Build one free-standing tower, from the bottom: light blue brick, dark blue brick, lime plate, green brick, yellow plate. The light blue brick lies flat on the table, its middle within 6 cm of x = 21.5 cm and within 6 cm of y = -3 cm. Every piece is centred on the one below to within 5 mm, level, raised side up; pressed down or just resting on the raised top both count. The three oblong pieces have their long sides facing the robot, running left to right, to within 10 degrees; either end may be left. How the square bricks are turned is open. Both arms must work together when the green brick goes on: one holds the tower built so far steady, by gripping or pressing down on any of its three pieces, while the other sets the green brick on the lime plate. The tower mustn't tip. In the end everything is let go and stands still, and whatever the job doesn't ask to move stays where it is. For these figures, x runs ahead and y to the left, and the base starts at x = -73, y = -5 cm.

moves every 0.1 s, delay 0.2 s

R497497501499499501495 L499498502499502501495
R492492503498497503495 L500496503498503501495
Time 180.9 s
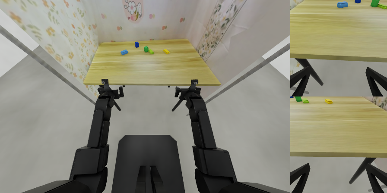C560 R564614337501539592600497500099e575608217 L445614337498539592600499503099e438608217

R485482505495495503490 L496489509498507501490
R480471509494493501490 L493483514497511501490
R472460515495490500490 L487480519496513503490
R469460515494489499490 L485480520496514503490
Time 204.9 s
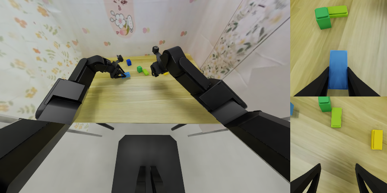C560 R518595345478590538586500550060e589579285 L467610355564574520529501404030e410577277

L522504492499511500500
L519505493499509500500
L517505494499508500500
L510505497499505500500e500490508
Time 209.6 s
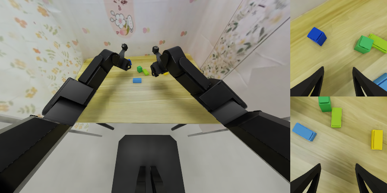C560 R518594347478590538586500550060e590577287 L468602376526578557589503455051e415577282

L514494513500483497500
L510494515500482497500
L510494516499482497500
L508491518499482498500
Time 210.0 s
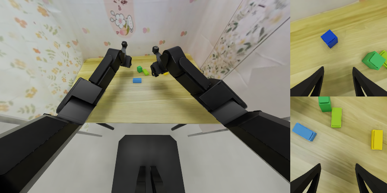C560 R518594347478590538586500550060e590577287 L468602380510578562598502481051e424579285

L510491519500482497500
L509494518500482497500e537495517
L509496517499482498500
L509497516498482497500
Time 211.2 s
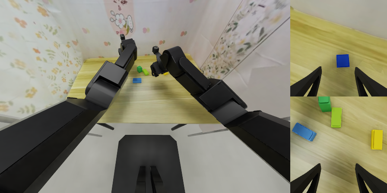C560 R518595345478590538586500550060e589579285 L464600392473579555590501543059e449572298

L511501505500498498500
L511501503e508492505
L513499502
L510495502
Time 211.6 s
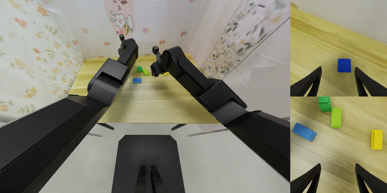C560 R518595345478590538586500550060e589579285 L463602393471580552587500549059e452569299

L508496501
L508496501
L508496502
L507496502
L507497501
L506499500
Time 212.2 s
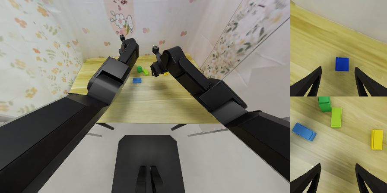C560 R518595345478590538586500550060e589579285 L465601394471580553588500548059e452568300

L503500500
hold
hold
hold
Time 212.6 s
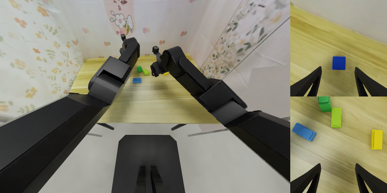C560 R518595345478590538586500550060e589579285 L466601394472580553588500547059e453568300

L500504501
L500508502
L499516503
L498522504
L497523503
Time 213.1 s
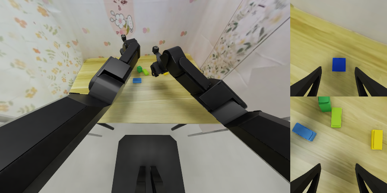C560 R518595345478590538586500550060e589579285 L466603395471578555588500547059e454568300

L497521502
L497516502
L497513501
L497510500
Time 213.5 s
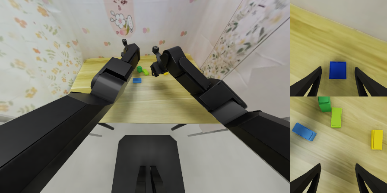C560 R518595345478590538586500550060e589579285 L465610397471579554588501547059e456567301

L499508499
L500504499499500499495
L501501500499500499495e497496502
L501500501500500499490e497496502
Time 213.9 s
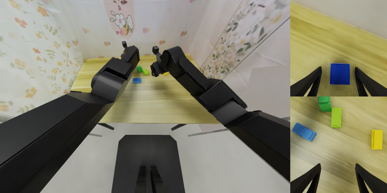C560 R518595345478590538586500550060e589579285 L464613397470579554588501547057e456566301

L496498501500500501490
L493500500500499501490
L496501500500499500490
L498501500500500500490
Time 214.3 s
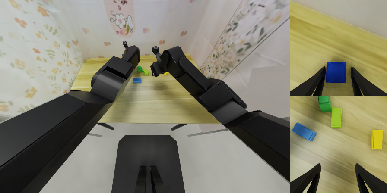C560 R518595345478590538586500550060e589579285 L466613397472580553589500546042e457565302

L497501500500500500490
L498500500500500500490
L498500500500500500490
L498501500500500500495
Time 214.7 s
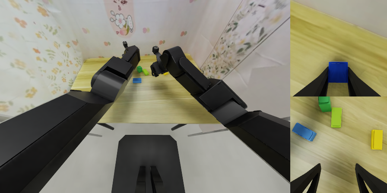C560 R518595345478590538586500550060e589579285 L466613397472580553589500546030e457565302

L497501500500500500495
L498495499500500500495
L497490499500500500505
L501483488501505500500
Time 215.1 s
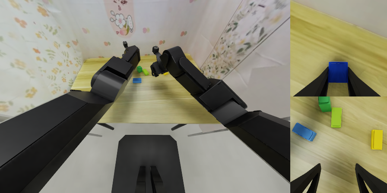C560 R518595345478590538586500550060e589579285 L466613397472580553589500546030e455567301

L505481475501511501500
L505491480503509500500
L507494478503510500500
L513491472502513500500
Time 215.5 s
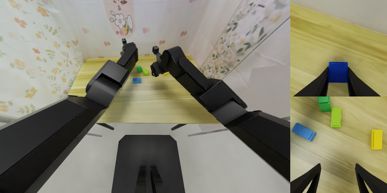C560 R518595345478590538586500550060e589579285 L465608390477581554592500539030e447573296

L511490468504514500500
L510497464501514500500
L511495463501515500500
L511492466503515500500
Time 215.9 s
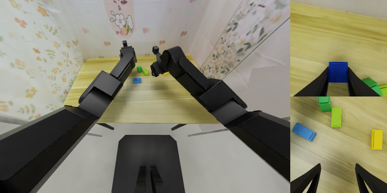C560 R518595345478590538586500550060e589579285 L469606379487581557597500522030e438581289

L511494465502514500500
L512496462501515500500
L512497463501515499500e475505481
L510497463501514499500e474503482
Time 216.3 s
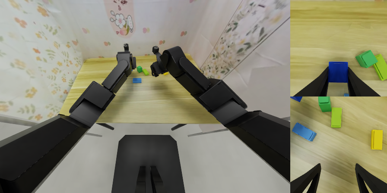C560 R518595345478590538586500550060e589579285 L473603366499580560600500502030e428585281

L508496465501514501500
L510497468500512500500
L509499472500510500500
L508500477500509500500
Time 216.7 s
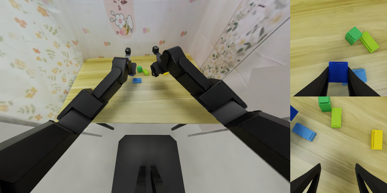C560 R518595345478590538586500550060e589579285 L477601353509579560599500484030e420586275

L505501480500508500500
L504502483499506500500e487494497
L504502487500505500500e488493499
L503500491501505501500
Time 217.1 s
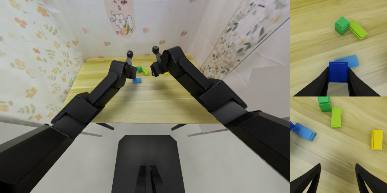C560 R518595345478590538586500550060e589579285 L480602346517580557596499473030e416586272

L505496494501504500500
L505498494501504500500
L504500498
L502502503e496492506
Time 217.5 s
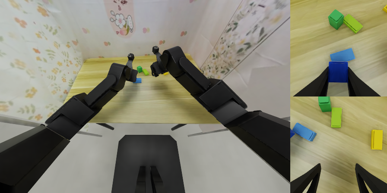C560 R518595345478590538586500550060e589579285 L481602343519580557595500468030e413585272

L502502503e495491507
L497499504
L497498503
L498500502
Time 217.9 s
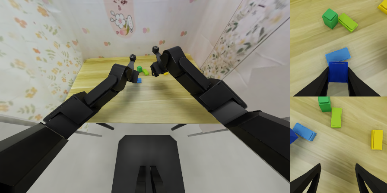C560 R518595345478590538586500550060e589579285 L483602343521580557594500466030e413583273

L498500502
L498500502
L498500502
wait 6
L502501503
L503501506
L506503509
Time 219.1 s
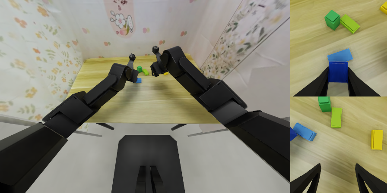C560 R518595345478590538586500550060e589579285 L482602344520580557594500467030e412583273

L510504509
L510504505
L514504503499502498500e506497508
L516503503499503498500e506497509
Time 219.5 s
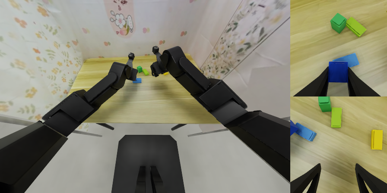C560 R518595345478590538586500550060e589579285 L480604348517580558595502469030e412582275

L511502504
L509504503
L511506501
L512505499
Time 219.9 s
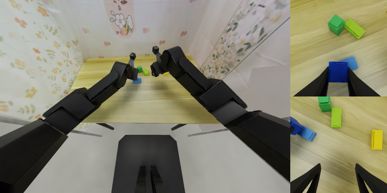C560 R518595345478590538586500550060e589579285 L481605350518580557595502468030e413580276

L512504497
L512503496
L512503496
L512502496
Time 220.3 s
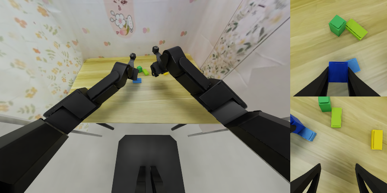C560 R518595345478590538586500550060e589579285 L481606351518580558595502468030e414581277

L512502495
L509502496
L505501498
L503501498
L502501499
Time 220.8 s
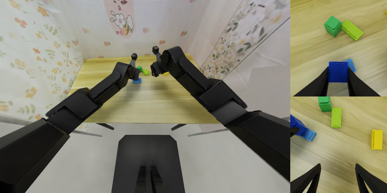C560 R518595345478590538586500550060e589579285 L484606350519580557594501467030e415581277

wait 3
L502500497
L503499496
L502501497
L502502498
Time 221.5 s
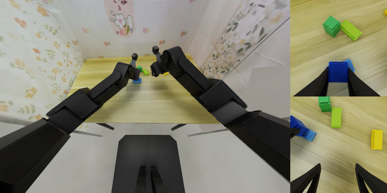C560 R518595345478590538586500550060e589579285 L485606350520580557594500466030e415581277

L501502498
L500501499
hold
hold
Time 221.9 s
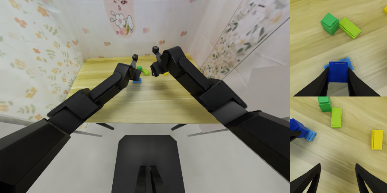C560 R518595345478590538586500550060e589579285 L485607349520580556594500466030e415582277

hold
R498502504 L498499496501499500522
R495504508499501501500 L497499492501500500522
R489509518e492486516 L492499480500501500514
R481511526499502500500e486481522 L485498473
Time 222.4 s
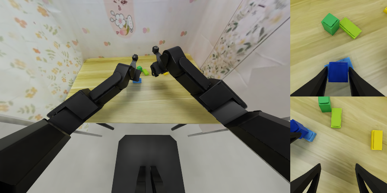C560 R518596346478590538587500549060e588577286 L485607348520580557594500466050e414582275

R480510531501502497500 L469494481499504502500
R478512529 L459491494497508503500
R483514522498502499500 L456487506499505503500
R489511518498502499500e486486514 L460483519500504503500
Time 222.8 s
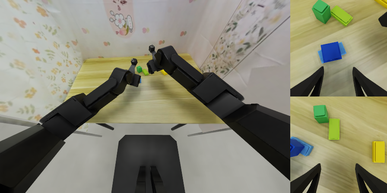C560 R510601357478589539588500548060e583573292 L481607338526582551590498457051e408581271

R490507517e489484514 L465481528500506503500
R492506517501501498500 L459482536500504504500
R493506512 L455485537499503504500
R494506505 L457487536499504504500
